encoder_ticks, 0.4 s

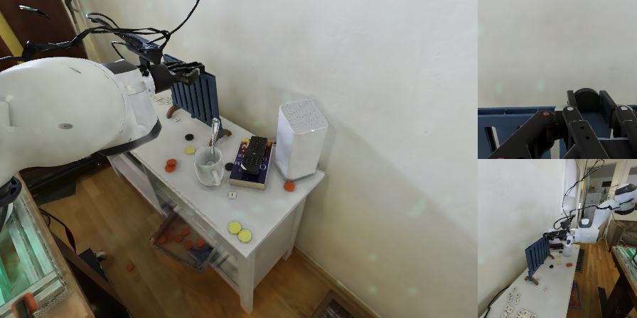R joints -83 81 64 -140 158 122 -66, 620 26 261, 99 1 -13, 1 -100 -1, 30. Camera 187 -588 593, 50 51 -70, 70 -71 -3
1098,2967,2781,451,3847,3441,1299,30

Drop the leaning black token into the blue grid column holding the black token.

1098,2967,2782,451,3847,3441,1296,70
